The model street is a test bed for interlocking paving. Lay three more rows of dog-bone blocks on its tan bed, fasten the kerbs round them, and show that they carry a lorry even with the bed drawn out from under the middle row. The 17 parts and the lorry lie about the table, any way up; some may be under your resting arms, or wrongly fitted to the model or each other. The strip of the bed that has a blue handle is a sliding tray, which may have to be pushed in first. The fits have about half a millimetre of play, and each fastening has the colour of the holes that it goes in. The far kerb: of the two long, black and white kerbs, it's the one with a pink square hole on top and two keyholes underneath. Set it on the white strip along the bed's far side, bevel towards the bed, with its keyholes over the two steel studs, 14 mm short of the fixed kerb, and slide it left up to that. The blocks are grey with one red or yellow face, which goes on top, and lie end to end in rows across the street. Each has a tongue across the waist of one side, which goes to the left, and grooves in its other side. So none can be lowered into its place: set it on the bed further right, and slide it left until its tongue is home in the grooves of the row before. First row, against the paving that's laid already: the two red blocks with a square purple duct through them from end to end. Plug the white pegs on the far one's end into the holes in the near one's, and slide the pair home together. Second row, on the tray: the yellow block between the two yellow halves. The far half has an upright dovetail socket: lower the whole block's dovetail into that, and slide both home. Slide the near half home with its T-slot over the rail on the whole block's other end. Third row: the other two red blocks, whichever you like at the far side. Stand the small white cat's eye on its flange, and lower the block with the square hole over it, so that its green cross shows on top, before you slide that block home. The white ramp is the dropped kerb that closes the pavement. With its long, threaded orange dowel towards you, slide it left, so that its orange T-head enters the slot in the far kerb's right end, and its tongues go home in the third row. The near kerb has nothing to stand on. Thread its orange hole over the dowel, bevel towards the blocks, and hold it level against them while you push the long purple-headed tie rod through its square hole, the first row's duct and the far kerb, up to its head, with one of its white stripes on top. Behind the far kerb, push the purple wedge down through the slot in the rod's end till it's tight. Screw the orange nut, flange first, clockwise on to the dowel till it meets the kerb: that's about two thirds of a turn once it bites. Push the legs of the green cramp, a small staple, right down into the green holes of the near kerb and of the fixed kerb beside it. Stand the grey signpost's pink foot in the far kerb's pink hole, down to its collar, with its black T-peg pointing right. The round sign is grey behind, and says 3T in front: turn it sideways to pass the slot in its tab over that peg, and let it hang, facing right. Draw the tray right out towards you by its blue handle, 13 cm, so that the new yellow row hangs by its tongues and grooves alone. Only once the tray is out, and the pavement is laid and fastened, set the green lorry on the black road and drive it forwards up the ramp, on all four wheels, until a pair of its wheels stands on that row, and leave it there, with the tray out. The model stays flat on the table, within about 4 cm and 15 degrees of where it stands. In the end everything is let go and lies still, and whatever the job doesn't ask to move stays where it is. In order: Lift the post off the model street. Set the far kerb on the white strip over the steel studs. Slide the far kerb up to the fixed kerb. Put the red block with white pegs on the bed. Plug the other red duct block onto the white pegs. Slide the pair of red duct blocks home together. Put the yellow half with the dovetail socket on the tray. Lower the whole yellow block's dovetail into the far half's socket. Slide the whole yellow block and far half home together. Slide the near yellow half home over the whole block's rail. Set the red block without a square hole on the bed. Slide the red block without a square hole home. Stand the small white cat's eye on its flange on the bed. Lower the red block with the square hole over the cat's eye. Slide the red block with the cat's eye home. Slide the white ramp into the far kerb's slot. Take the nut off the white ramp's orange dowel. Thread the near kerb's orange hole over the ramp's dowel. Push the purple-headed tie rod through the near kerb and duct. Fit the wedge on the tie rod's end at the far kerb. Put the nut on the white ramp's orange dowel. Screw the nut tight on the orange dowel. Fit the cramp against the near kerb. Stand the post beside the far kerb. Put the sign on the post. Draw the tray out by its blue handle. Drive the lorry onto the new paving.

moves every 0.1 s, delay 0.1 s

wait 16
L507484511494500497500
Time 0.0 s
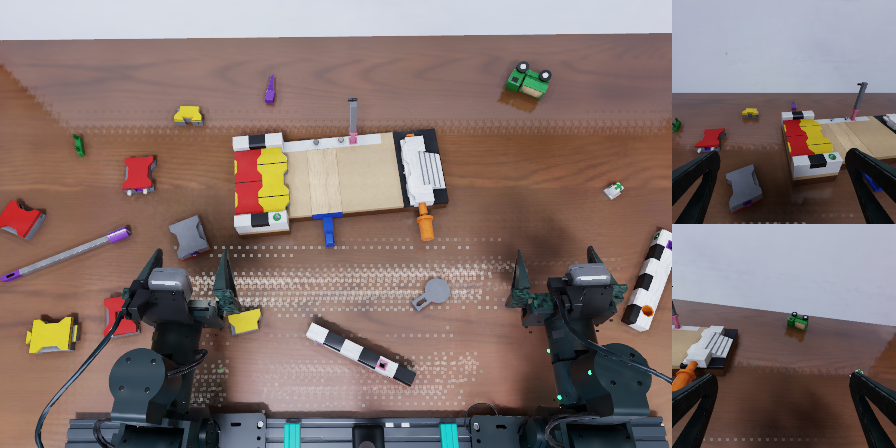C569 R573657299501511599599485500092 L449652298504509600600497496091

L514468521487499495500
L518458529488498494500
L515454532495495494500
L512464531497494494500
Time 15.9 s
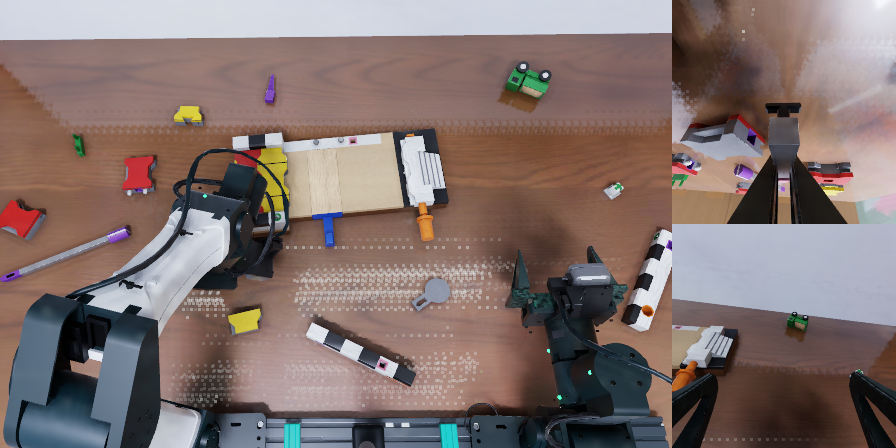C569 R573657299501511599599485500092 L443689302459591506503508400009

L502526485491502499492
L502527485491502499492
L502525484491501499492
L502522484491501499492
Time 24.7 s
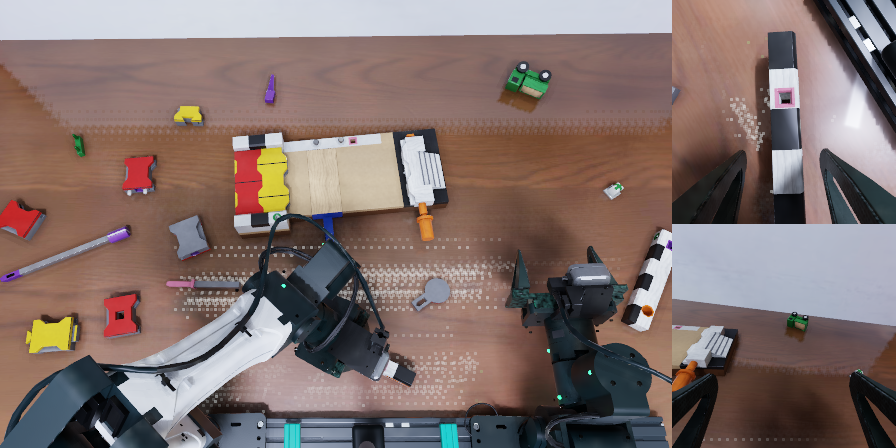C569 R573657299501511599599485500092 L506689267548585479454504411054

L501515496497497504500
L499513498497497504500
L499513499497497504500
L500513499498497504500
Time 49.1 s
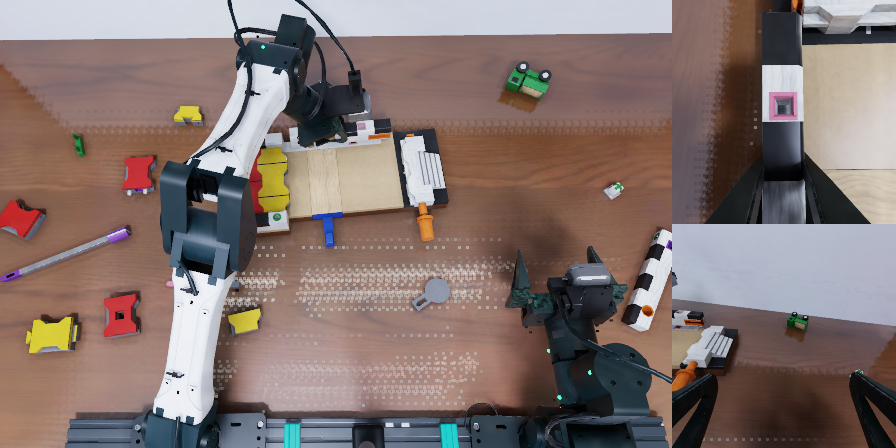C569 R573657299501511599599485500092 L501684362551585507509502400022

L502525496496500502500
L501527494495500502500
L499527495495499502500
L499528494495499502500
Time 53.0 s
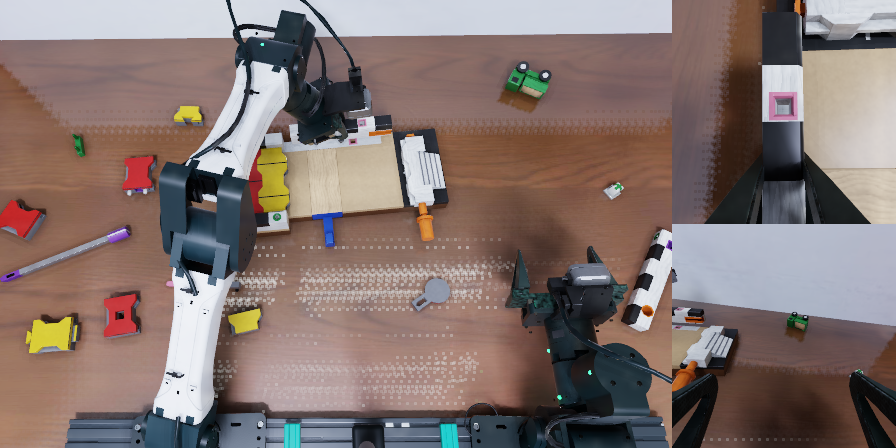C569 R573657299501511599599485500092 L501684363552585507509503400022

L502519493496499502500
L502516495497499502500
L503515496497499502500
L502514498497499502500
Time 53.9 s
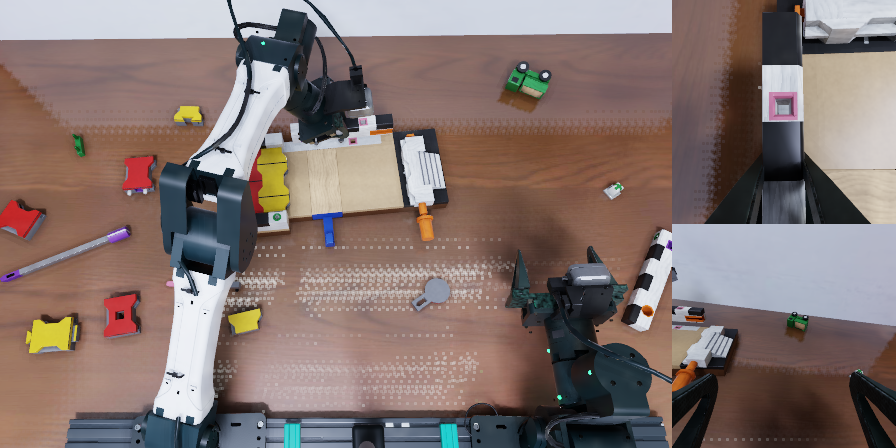C569 R573657299501511599599485500092 L502682363552585508509504400022

L497530496494499502500
L500532493494499502500
L499532493494499502500
L498531492493499503500
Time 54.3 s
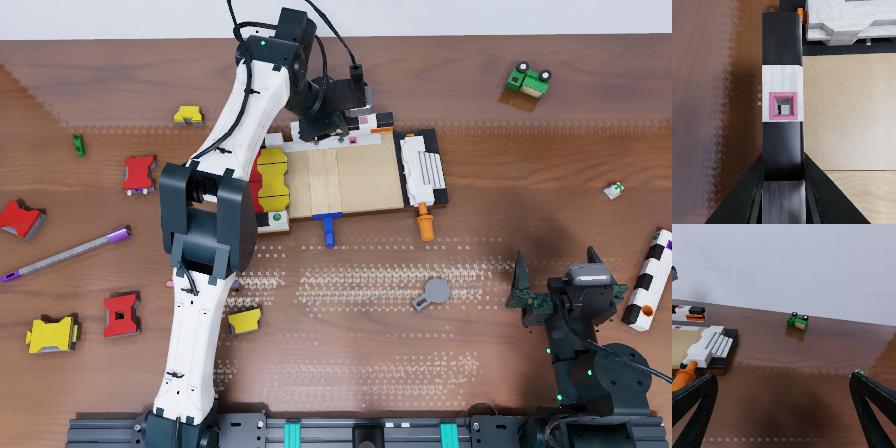C569 R573657299501511599599485500092 L502683363552585508509505400022

L497526494494499502500
L497524495495499502500
L497524495495499502500
L497525495495499502500
L498525495495499502500
L498525495495499502500
L497524495495499502500
L497524494495499502500
L497524494495499502500
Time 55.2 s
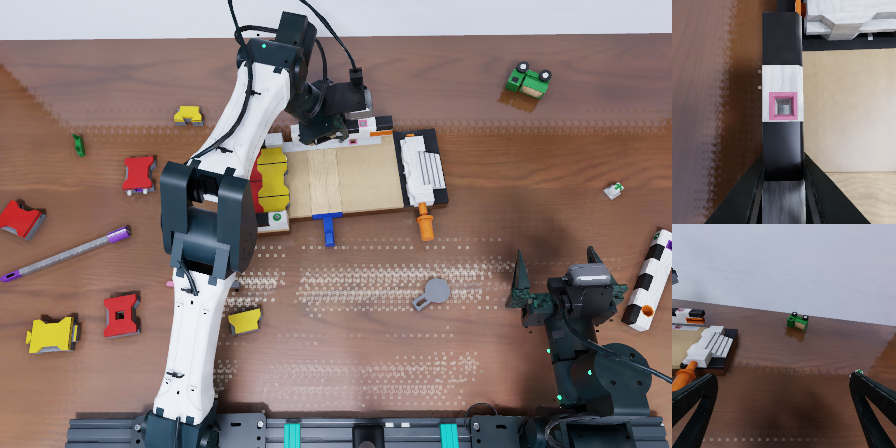C569 R573657299501511599599485500092 L502684363552585508509504400022

L497523494495499502500
L498521495495499502500
L498521496495499502500
L498519496496499502500
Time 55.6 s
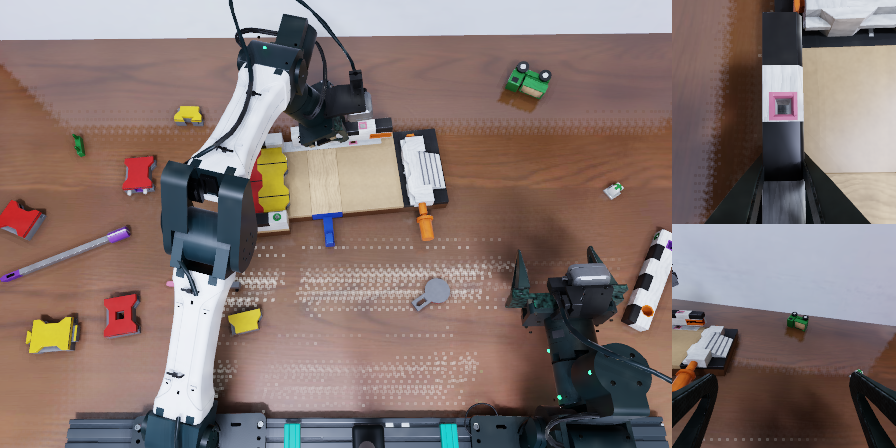C569 R573657299501511599599485500092 L502685363552585507509503400022

L498519496496499502500
L498520496495499502500
L498519496496499502500
L498519497496499502500
L498519496496499502500
L498519496496499502500
L498519496496499502500
L498519496496499502500
L498519496496499502500
L497513496496499502490
L497507496496499502490
L497500497496499502490
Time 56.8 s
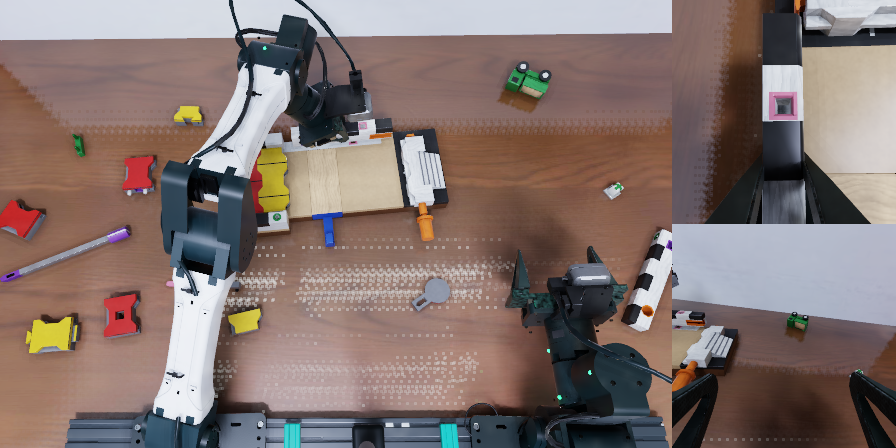C569 R573657299501511599599485500092 L502685363552585507509503400022

L497495498497499502490
L498488504
L498487505
L498492505
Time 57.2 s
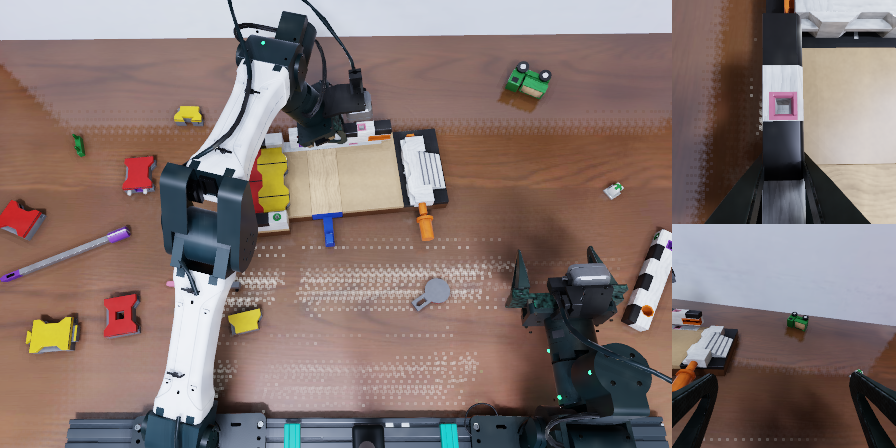C569 R573657299501511599599485500092 L501682361550586504509499400022

L499499505
L499506503
L499509503
L499511503
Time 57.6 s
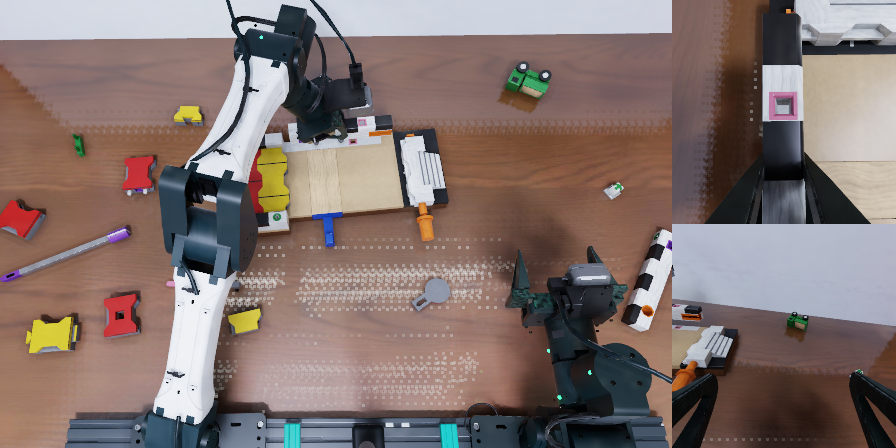C569 R573657299501511599599485500092 L501680361551586505509500400022

L499511502
L498510500
L498509501
L498509501
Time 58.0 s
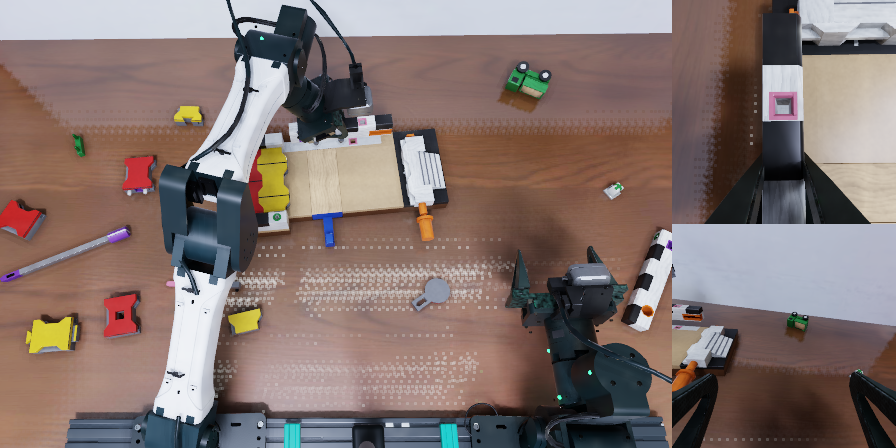C569 R573657299501511599599485500092 L501681362551586506509501400022

L498509501
L498509501
L498509501
L498509501
L498508501
L499504501
hold
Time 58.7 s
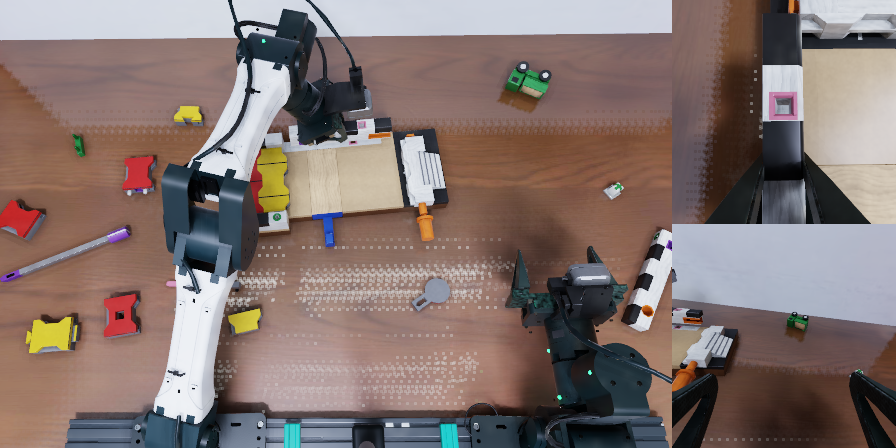C569 R573657299501511599599485500092 L501683362550586505509500400022

hold
L499502502
L498504502500500499490
L499504502
L500504501
L500504500
L499504500
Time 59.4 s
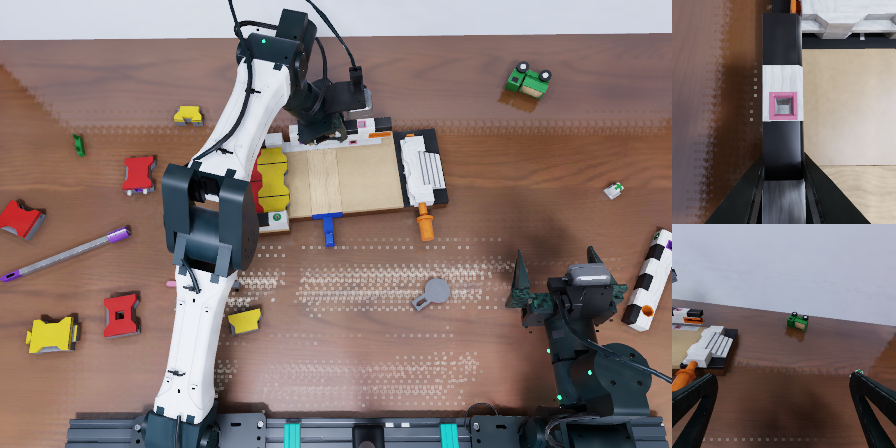C569 R573657299501511599599485500092 L501683362550586505509500400022

L499503500
L499503500
L500503500
L500503500
L499503500
L499503500
L499503500
L499503500
L500503500
L500505500
L500507499
L500506499
L500504498
hold
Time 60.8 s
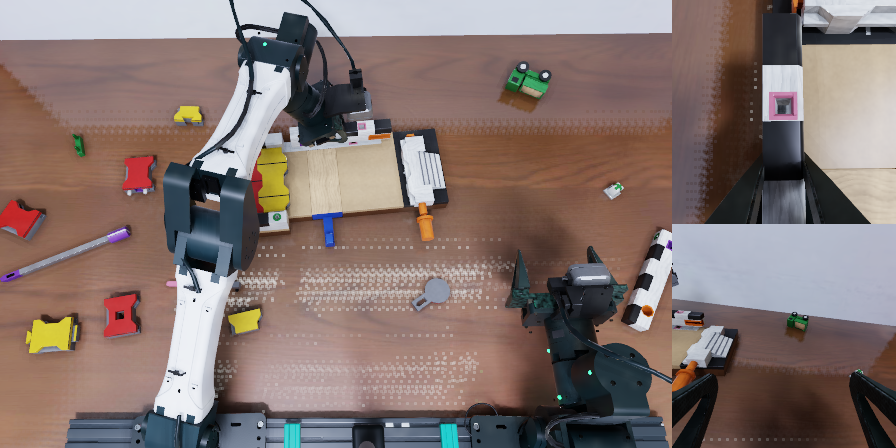C569 R573657299501511599599485500092 L501685362550586505509500400022

hold
hold
hold
hold
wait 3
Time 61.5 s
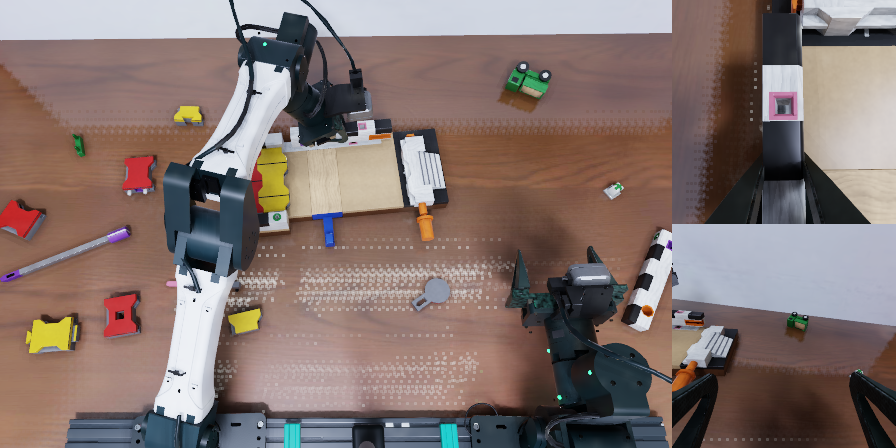C569 R573657299501511599599485500092 L501685362551586505509500400022

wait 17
L499503500
L500505500
L500506500
L501506500
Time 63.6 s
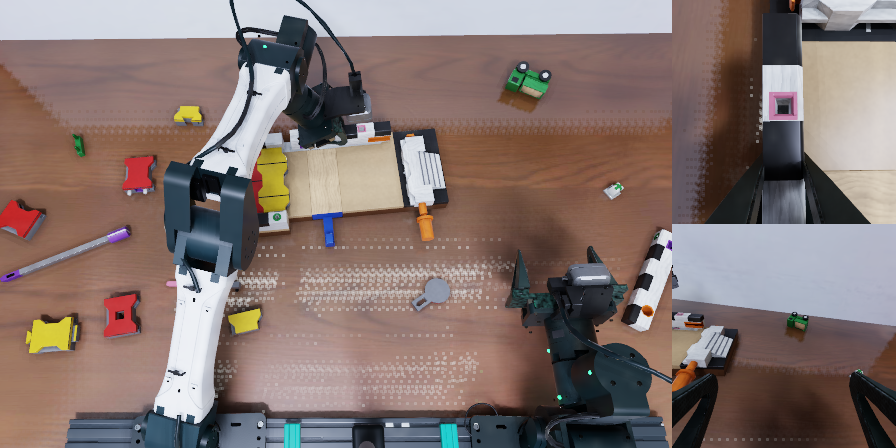C569 R573657299501511599599485500092 L501687362551586504509499400022

L502505500
L502505500
L502504500
L502505499
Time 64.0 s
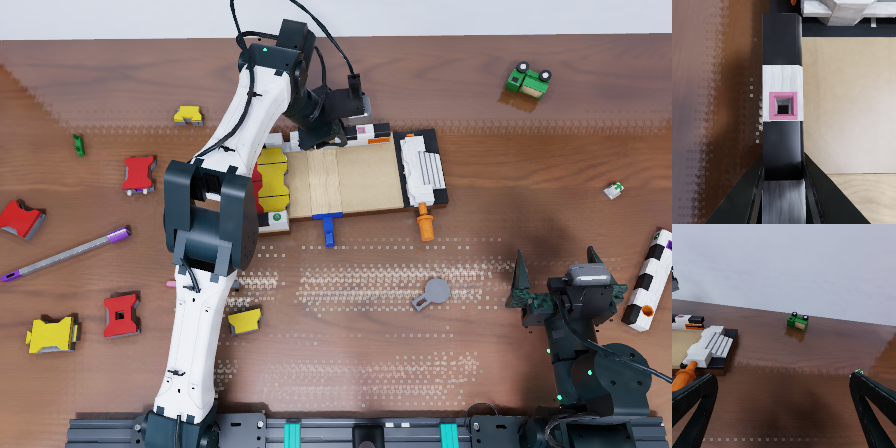C569 R573657299501511599599485500092 L501688362551586504510499400022

L502505499
L501504500
L502505499
L502504500
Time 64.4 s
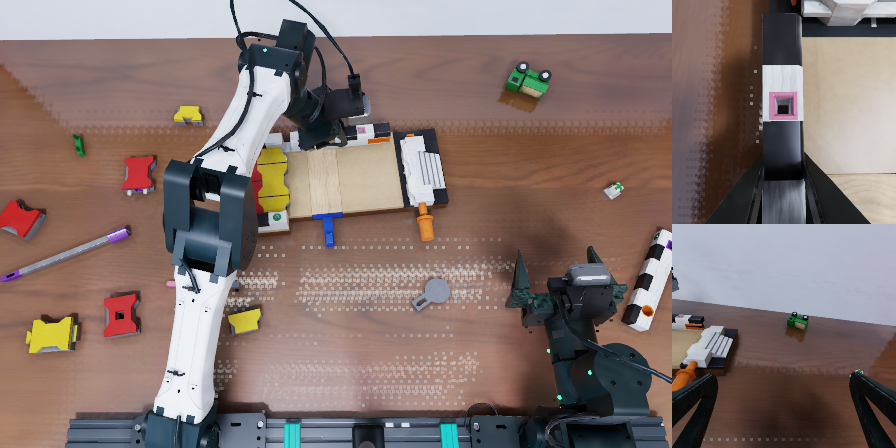C569 R573657299501511599599485500092 L501688362551586504510499400022

L501505499
L501504500
L501505500
L502504500
L502504500
L502504500
L502504500
R494489502495496495500 L502504500500501501518
R489478503490492490500 L502504500500501501518
R486462507489489485500 L501486501504501500512
R482439512495486483500 L501465501508500499500
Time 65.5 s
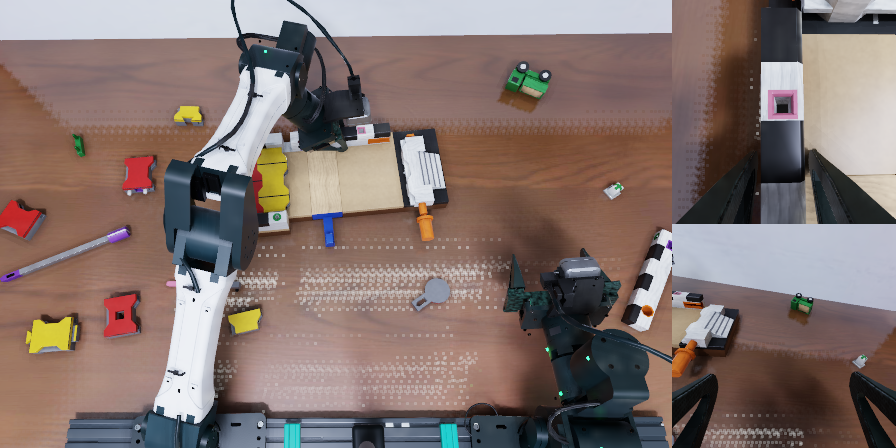C569 R572661299500525597598482505092 L501689362551586504510499400038

R480438517496484482500 L500448501511500498500
R479444520495483482500 L499431502514499497500
R480449522496483484500 L490425505515494498500
R481451522499484486500 L479429503512489499500
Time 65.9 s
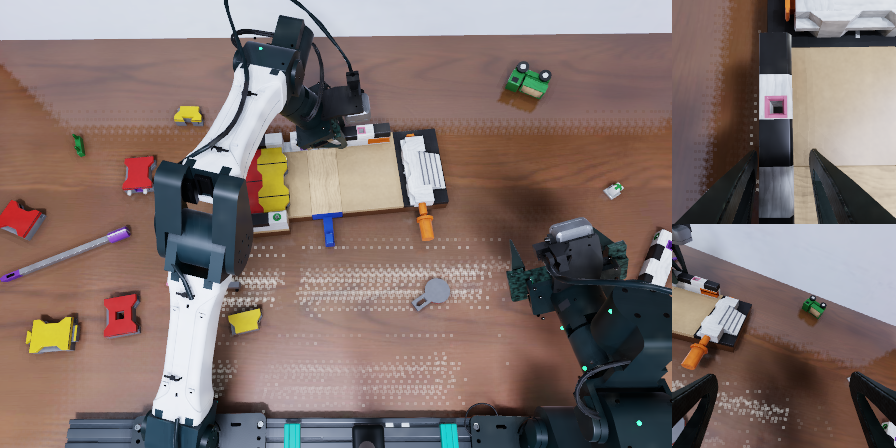C569 R568650304492540591593469522092 L501681361553585508510504401039

R482455521500485488500 L472441500508486500500
R481458523500485489460 L467451498505482501500
R481459526500484489460 L465456496503481502500
R481460526501485490460 L467456494503481502500
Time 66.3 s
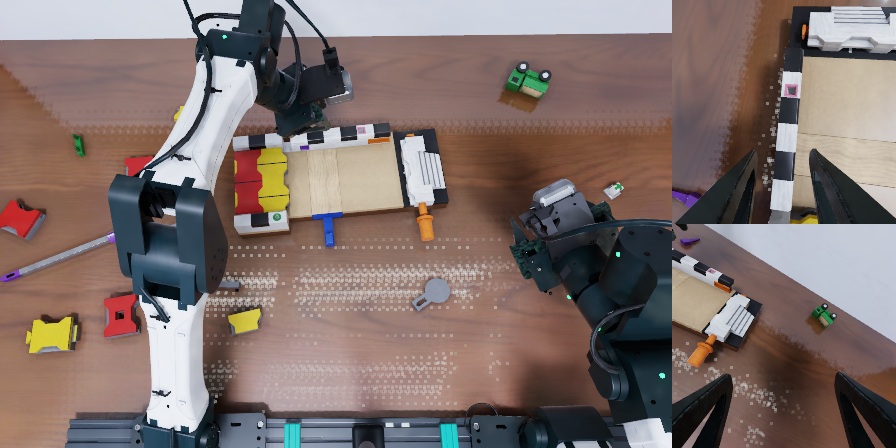C569 R564644310486550585585462537062 L492668360552583519522509403039

R480463528501484490460 L466455493504480502500
R479466530500483490460 L464455490504479502500
R480467529501484491478 L466458490505480502500
R478470532501483491500 L465459488505479502500
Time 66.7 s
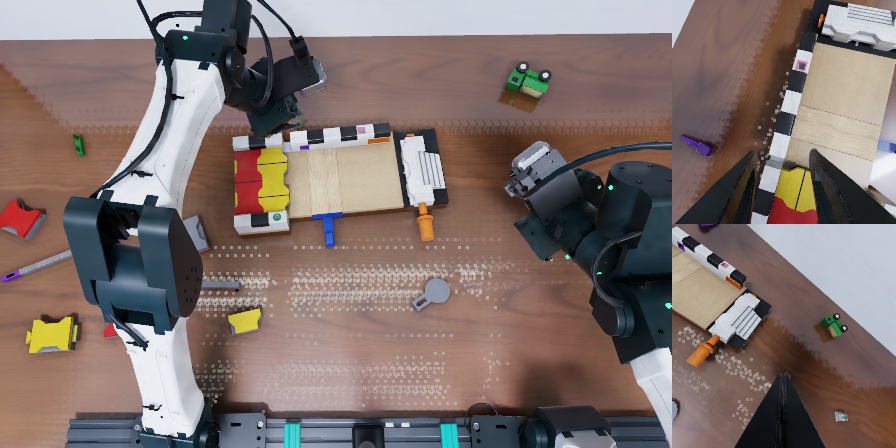C569 R560642319480560577575459551001 L482660357547584527539508408039

R477473534500482492500 L464462485504478501500
R478475533501483493500 L468465485504480501500
R476479534501483493500 L467465484505479501500
R474482537500481493500 L466466481505478501500
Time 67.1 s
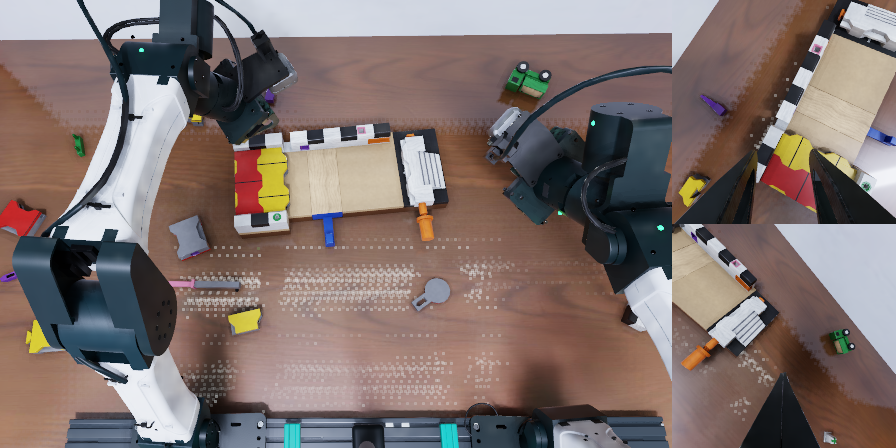C569 R555641328475568569564458565000 L471653353540584536555509417039

R476483534501483494500 L469469482504479501500
R476488535501482494500 L469470481505479501500
R474491535500481494500 L468472479505478501500
R474491535501482495500 L470475479504480501500
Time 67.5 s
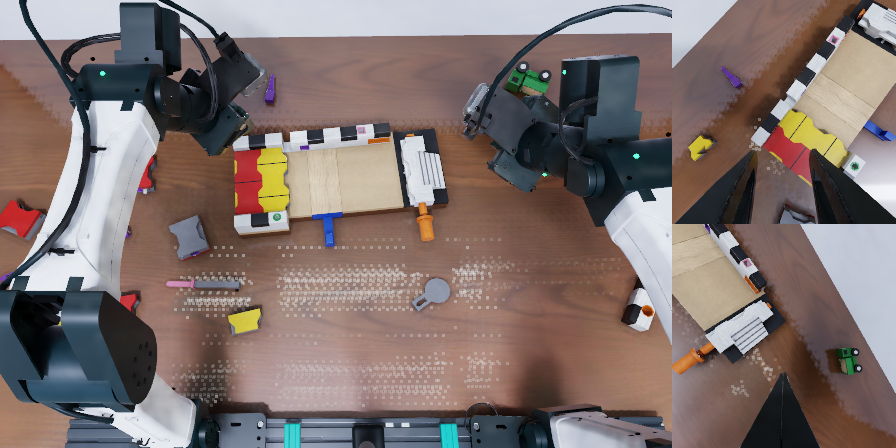C569 R550644338471576559550460577000 L462648347533584544570510429039

R473498534501481496500 L470475479505479500500
R472500534501481497500 L471477477506479500500
R472501534501481497500 L472479476505479500500
R472507531500481497500 L472479476506479500500
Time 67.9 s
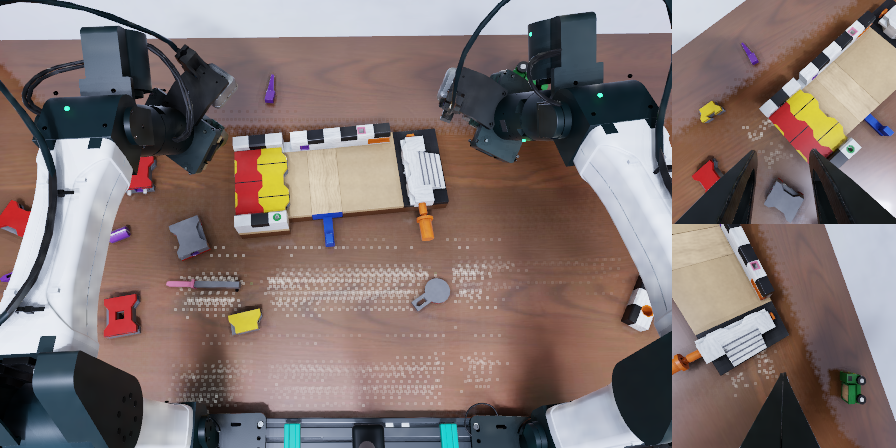C569 R545650347467581548536464586000 L454644339525583550582509443039

R472509530500481498500 L473482476506479500500
R471511530501481499500 L473484475505479500500
R471515528501481499500 L474485474505479500500
R471517525500481500500 L474486474506479500500
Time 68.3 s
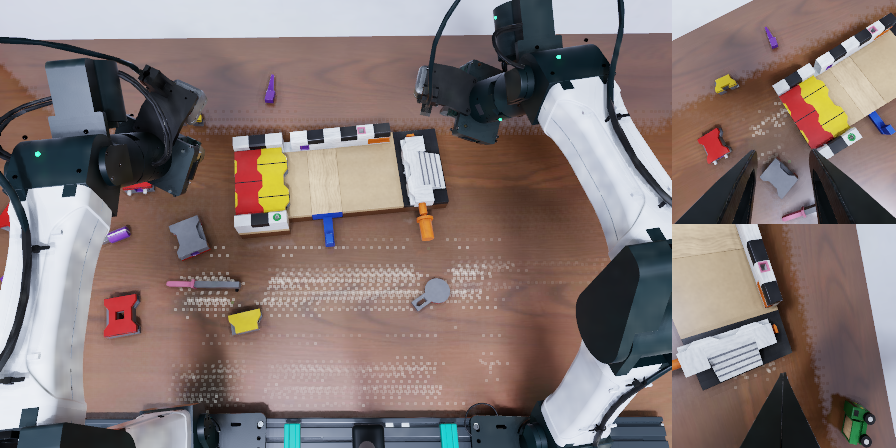C569 R539659355464586536520469593000 L447642331517581556591509459039

R471518524500481500500 L474488474506479500500
R472520522501481501500 L475489474506479500500
R472523520501481501500 L475491474506478500500
R472524517500482502500 L476492474507479500500
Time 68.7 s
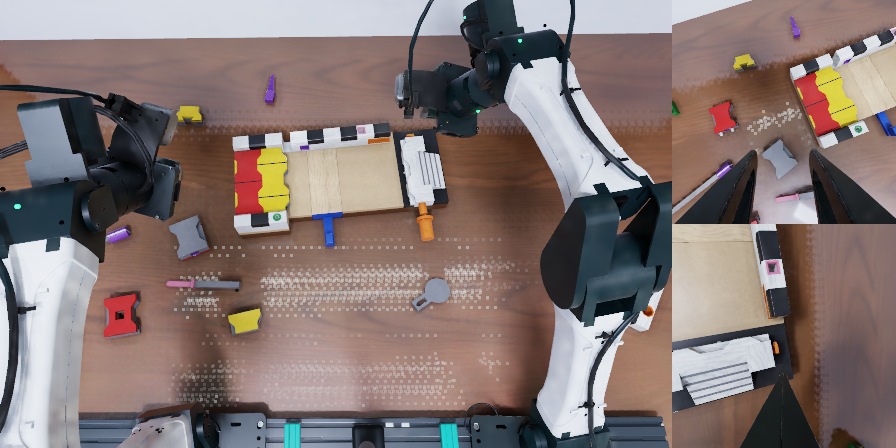C569 R534670361461589524505476597000 L440642323508579561597508476039

R478511514502486502500 L474495470507476499500
R483499510504490503500 L472497466508474499500
R487487508506494504500 L479496475506479499500
R488484509506495504500 L480496477507480499500
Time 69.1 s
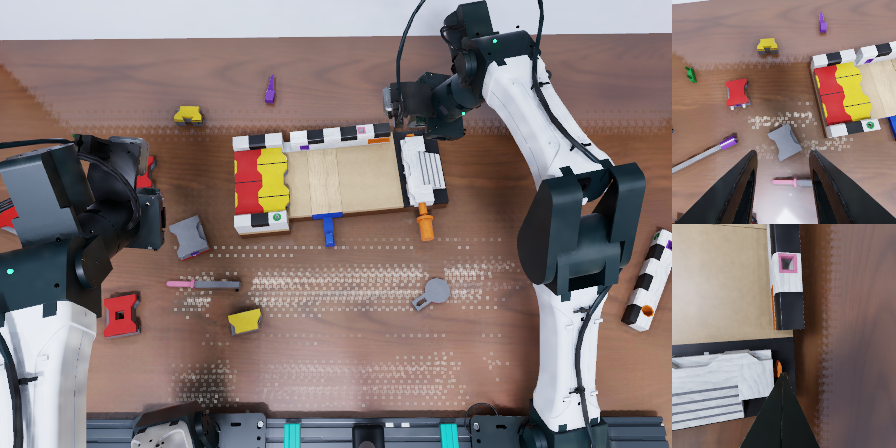C569 R530679362460590516495480598000 L434643313498576565600506497039

R488485508505496503500 L481499478507480499500
R489485508505496503500 L481501476506480500500
R489485508505497503500 L485496484506485501500
R489486507504497503500 L485496487505486501500
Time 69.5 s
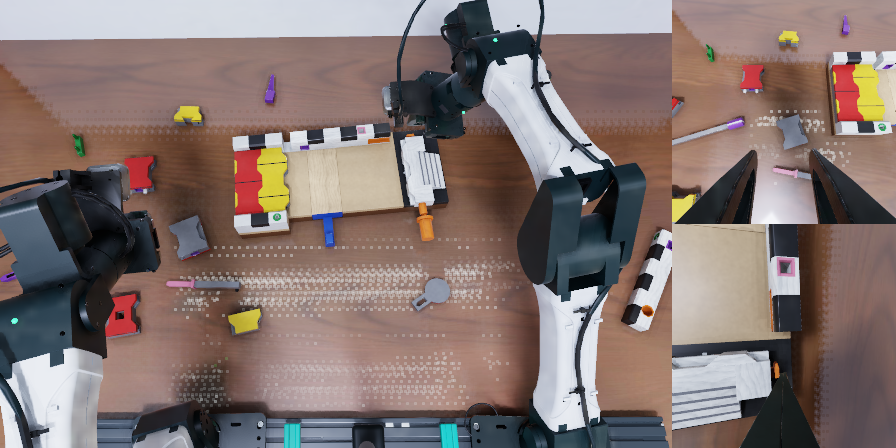C569 R530678363459590517494479598000 L430645307489574567599503512039

R489486507504497503500 L486497487505487501500
R489486507504497503500 L487497487505487501500
R489487507504497503500 L488496488505489501500
R489487507504497503500 L489496490505489501500
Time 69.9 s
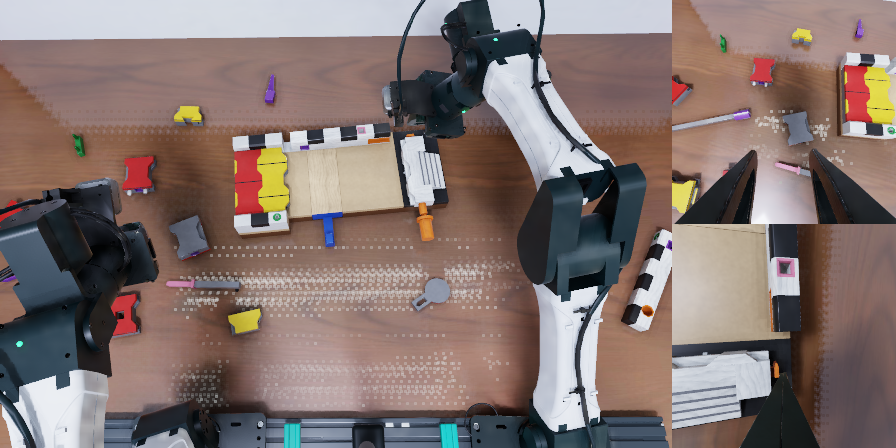C569 R530678363459590517494479598000 L427647303485572567598501521039

R489487507504497503500 L489496490505490502500
R489487507504497503500 L490495490505490502500
R489487507504497503500 L489495490504490502500
R489487507504497503500 L490494493504492502500
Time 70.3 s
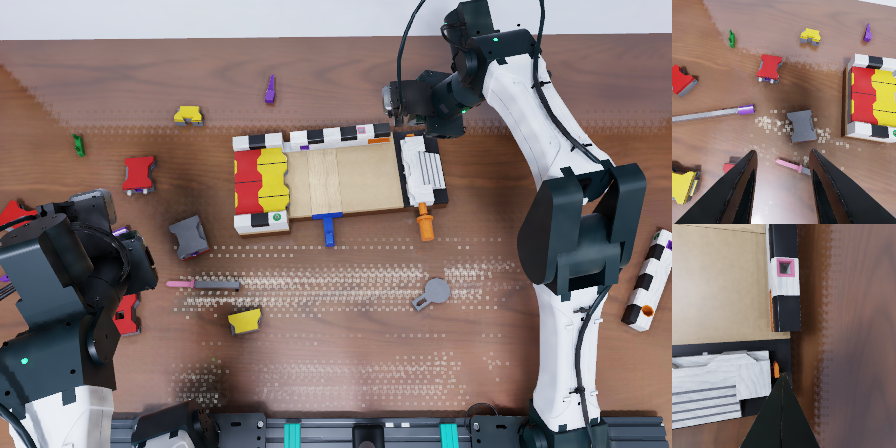C569 R530678363459590517494478597000 L426648301481571568596500527039

R490490506504497503500 L491494495503493502500
R494496503502498502500 L493494497503494502500
R497500502 L494493497503495503500
R499500502 L494493497503495503500
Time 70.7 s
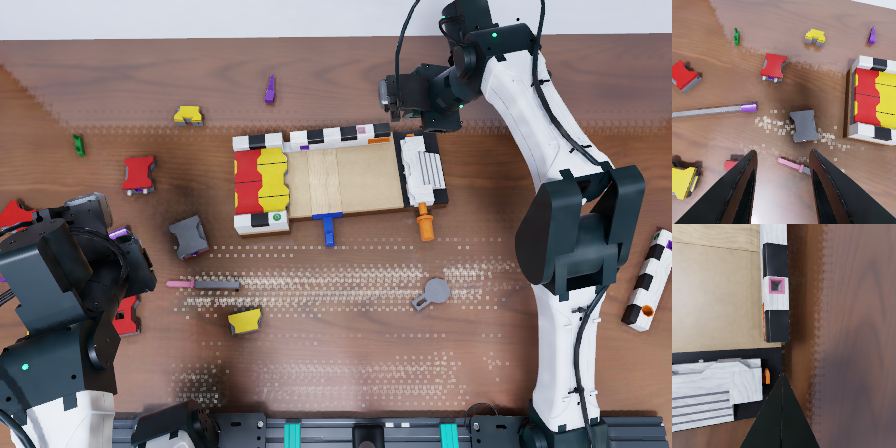C569 R528675364457588519492475597000 L425648300480571567596499529039

R499501502 L494493497503496503500
R499501502 L494493498503496503500
R499501502 L495493498503496503500
R499501502 L495493498503496503500
R499500502 L495493497503496503500
R499501502 L495493497503496503500
R499501502 L495492498503496503500
R499501502 L495492498503496503500
R499501502 L494493498503496503500
R499508503 L495492498503496503500
R498515503 L495493498503496503500
R498521502 L495493497502496502500
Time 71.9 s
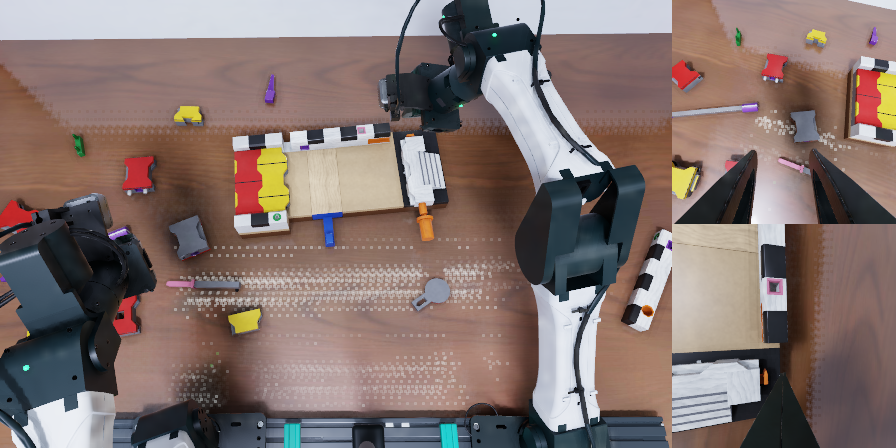C569 R527675365456587521492474596000 L425648300479571568595499530039

R500526497497499499500 L495493497502496502500
R500526496496499499500 L495493498503496503500
R500521496497499499500 L495493498503496503500
R500519496 L495493497502496502500
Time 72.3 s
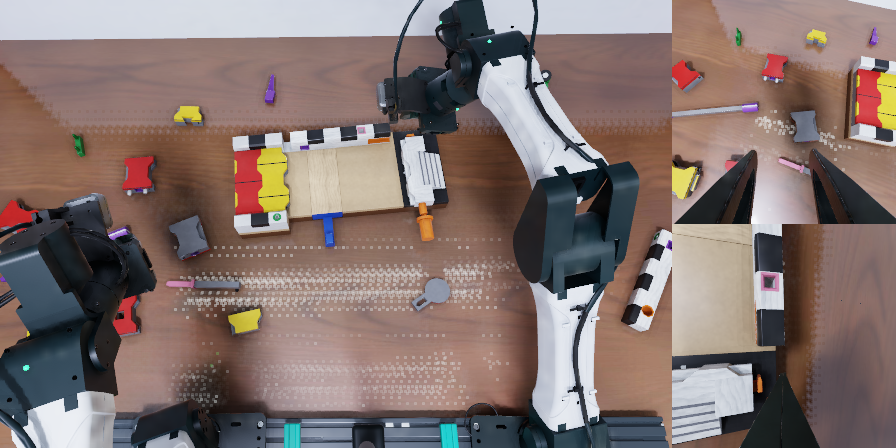C569 R527679366456587521492473596000 L425648300479571568595499530039

R499518497 L495493498502496502500
R500519497 L495492498503496503500
R500520496 L495492498503496503500
R500520495 L495492498503496503500
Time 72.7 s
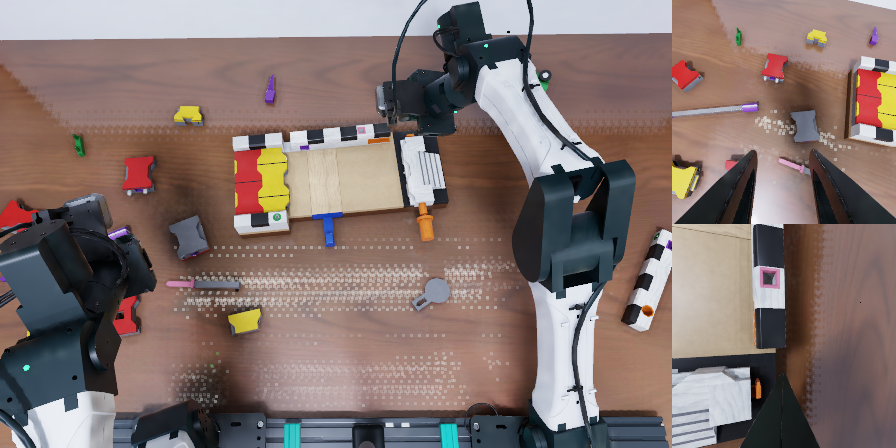C569 R527681367456587521492473596000 L425648300479571568595499530039

R500518495497500499500 L495493498502496502500
R500515496 L495492498503497502500
R500512496 L496493498502497502500
R501512496 L497493498502497502500
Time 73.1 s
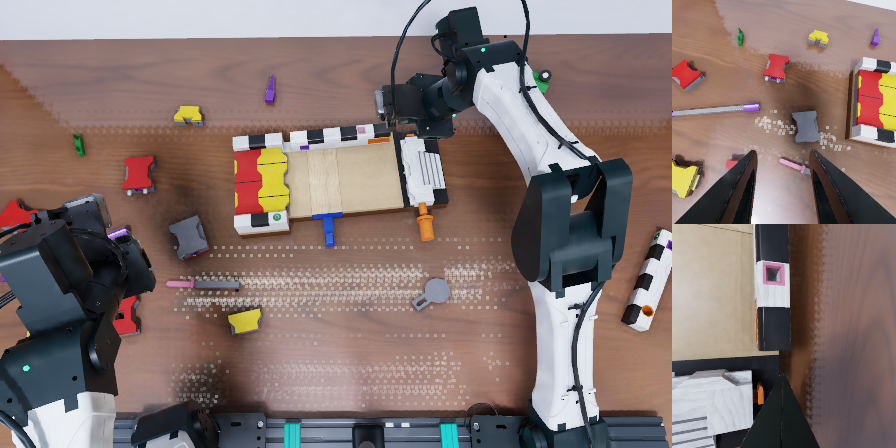C569 R527683366456587520491473596000 L425648300478571568595499531039

R501511497 L497493498502498502500
R501511496 L497493498502498502500
R501511497 L497493499502498502500
R501511496 L497494499502498502500
R501511497 L497494499502498502500
R501511497 L497494499502498502500
R501511497 L497494498502498502500
R501511497 L497494499502498502500
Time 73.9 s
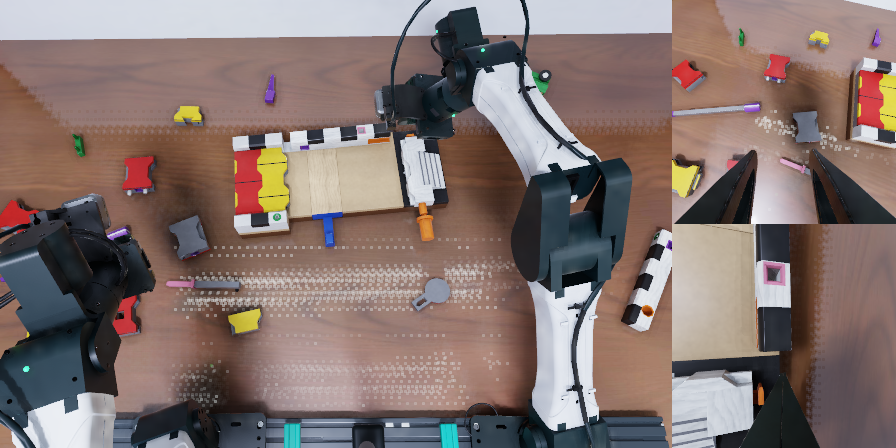C569 R527683366456587520491473596000 L424648300478570568595500532039

R501511497 L497494499502498502500
R501510497 L498495499
R501507497 L498495499
R501503498 L498495499
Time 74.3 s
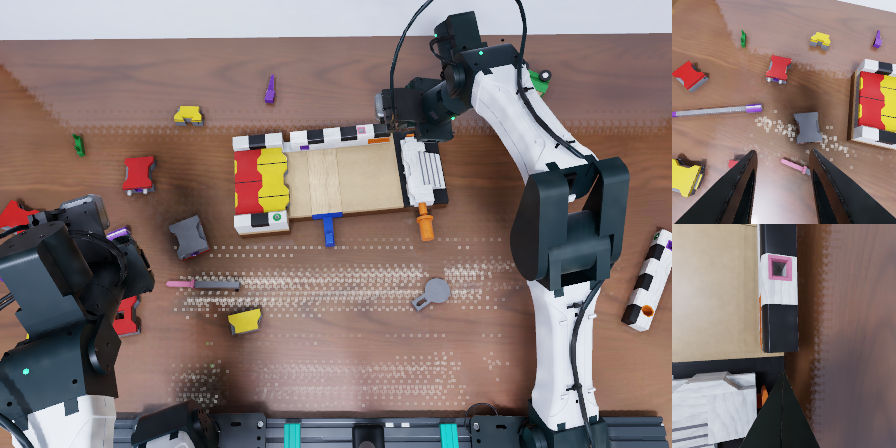C569 R527685366456588519491475596000 L424647299477570568595500532039

L498496500
L498496500
L498496499
L499496499
R500498501 L499496499
R500498501 L499496500
R500498501 L498496500
R500498501 L498496499
R500498501 L498496500
R500498501 L499496500
R500498501 L499496500
R497498501 L499496500
R494498500 L498497500
R491499500 L498496500
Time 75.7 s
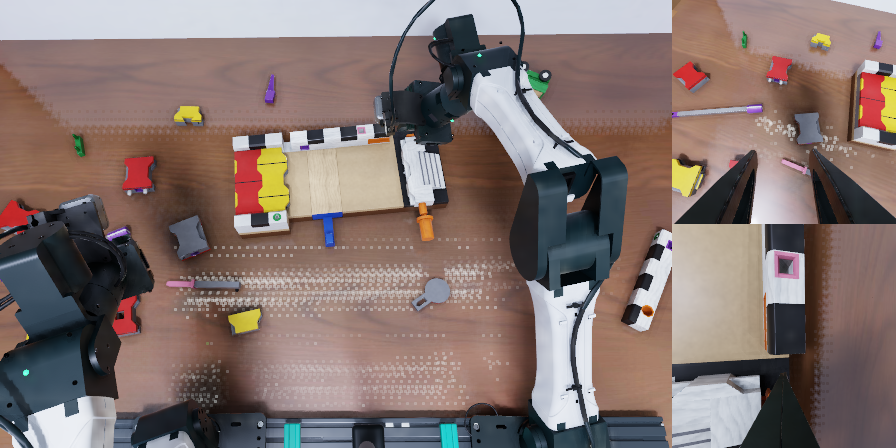C569 R526686365456588518491476597000 L424647299477570568595500532039

R490499501 L499497500
R491499501 L499497500
R492500502 L499497499
R495499503 L499497499
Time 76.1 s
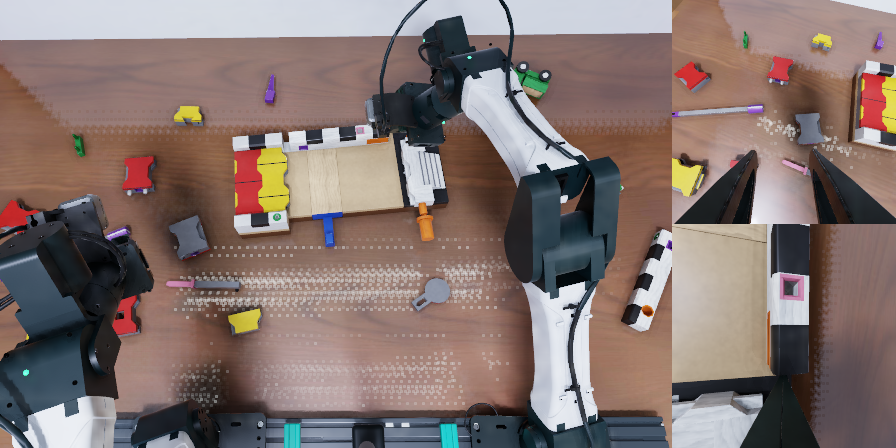C569 R523686364456588518489475596000 L424647299476570568594500533039

R495499503 L499497499
R494500503 L499497500
R494500503 L499497500
R493500503 L499497500
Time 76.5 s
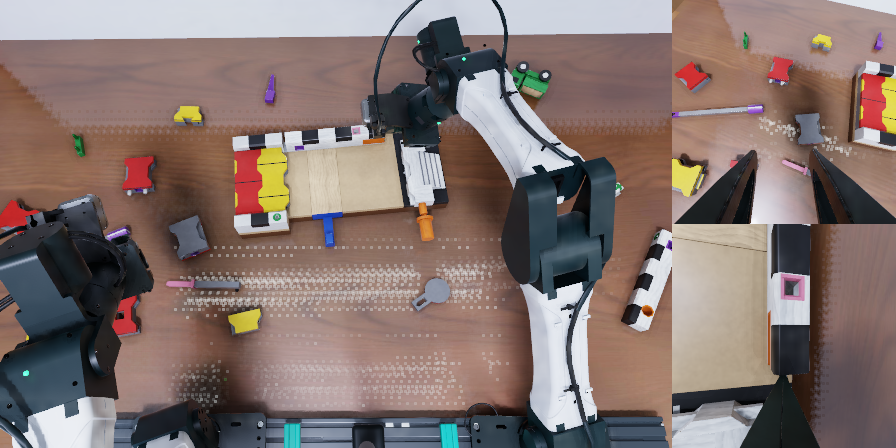C569 R521686364456588518489475596000 L424647299476569568594500533039

R493500503 L499497500
R494500504 L500497500
R495499504 L500497500
R495497504 L499497500
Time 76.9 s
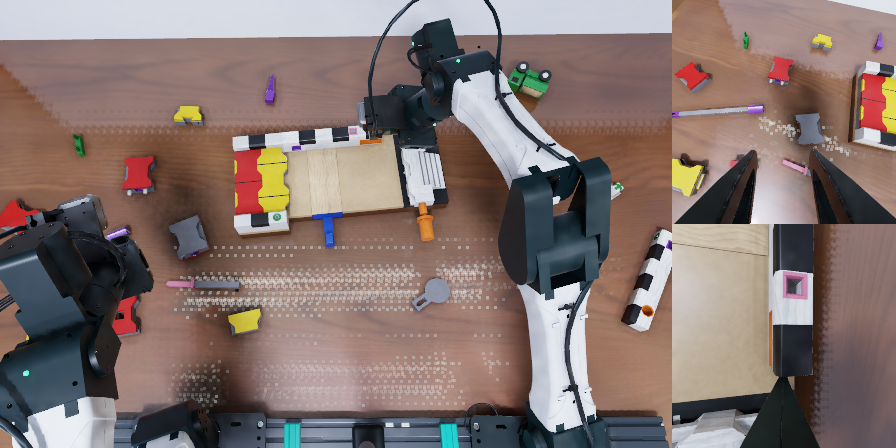C569 R520687364457589517490476597000 L424647299476569568594500533039

R495496504 L499497500
R495496504 L499497500
R495496504 L499497500
R495496504 L500497500
R495496504 L500497500
R495496503 L499497500
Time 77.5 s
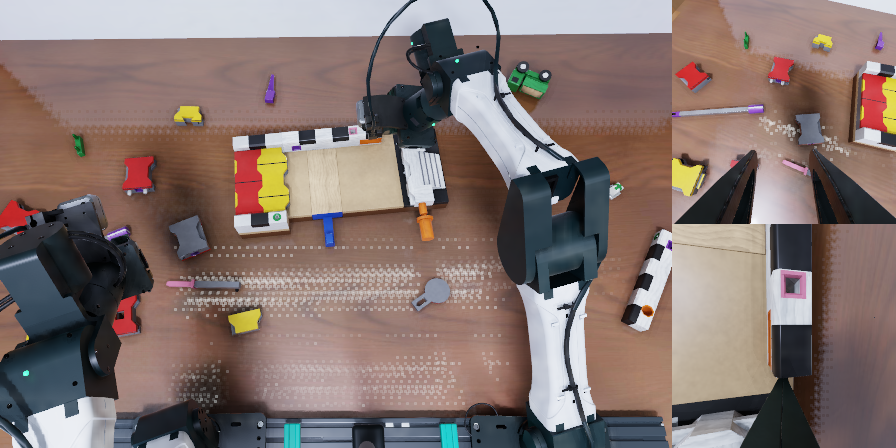C569 R520687364458589518491476597000 L424647299476569568594501533039

R496497501 L499497500
R496497501 L499497500
R496497501 L500497500
R496497501 L500497500
R495497501 L500497500
R496497500 L499497500
R496496500 L499497500
R496497500 L500497500
R496497500 L500497500
R496497500 L499497500
R505494501 L494492512494501500540
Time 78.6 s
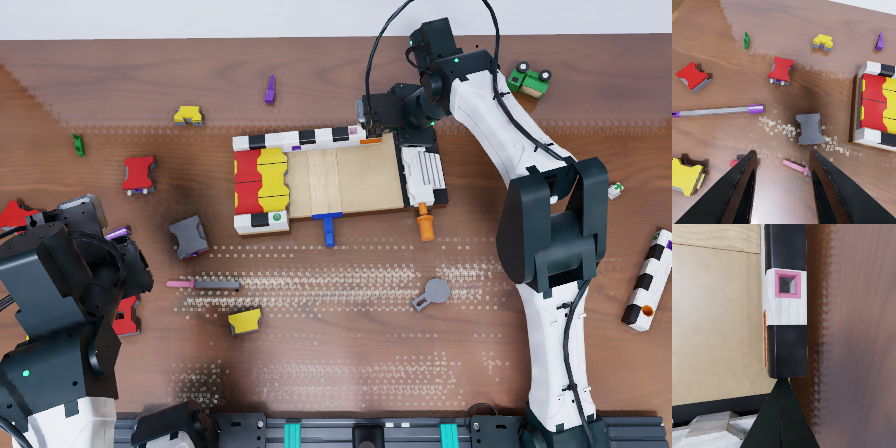C569 R520687365458589519491476597000 L424647299476569568594501533039

R514492503 L490488525487503499540
R514492503 L490485525489503500524
R512481502 L489488529489504500507
R514471503 L487488531488505500500
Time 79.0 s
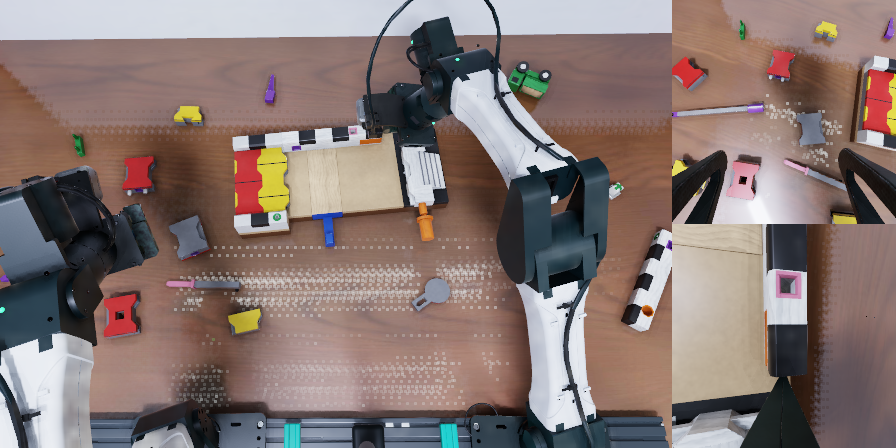C569 R520686364458589518491476597000 L422647305479579558595502532082

R513471505 L487488531491505501500
R511467506503500502500 L486496530490505500500
R511465503 L485499531488505499500
R509466504 L485500533489505499500
